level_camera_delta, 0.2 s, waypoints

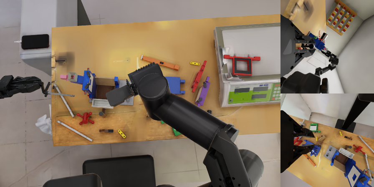R 33 919 184, 10 99 -2, -40 6 92, 30. L -423 968 249, 99 -16 4, -6 -53 -84, 21. Camera 1113, 0 98 21, 100 0 0

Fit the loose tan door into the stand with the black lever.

R502528480504482496501 L514516508482498498479
